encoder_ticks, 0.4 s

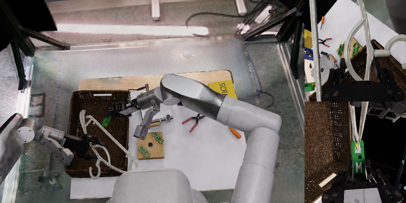R joints 79 26 -91 -85 -12 -35 24, 403 139 272, -8 85 -52, 0 52 85, 21. L joints -90 79 114 -98 -37 -52 -64, 281 201 236, -21 -83 -51, -70 49 -51, 50. Camera 14 -5 1238, 41 -1 -91, -7 -100 -2
2946,2341,1016,1082,1917,1649,2322,21,1024,2945,3348,931,1628,1456,1323,50

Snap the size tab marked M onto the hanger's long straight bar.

2940,2340,1013,1058,1912,1674,2321,0,1024,2945,3349,931,1628,1456,1322,9
